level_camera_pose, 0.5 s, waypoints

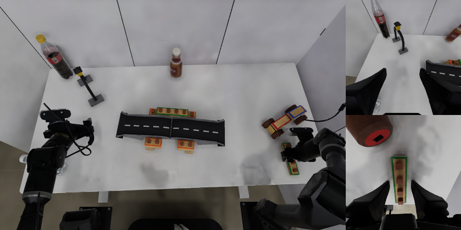R 467 833 209, -2 100 1, 100 1 3, 53. L -325 667 290, -8 68 73, 99 0 10, 79. Camera 852, 0 90 43, 100 0 0
R617708302498600501600501503053 L419667322492568573599500510079

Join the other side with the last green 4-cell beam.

R617709302498600500600502502050 L419667323492568573599500510080
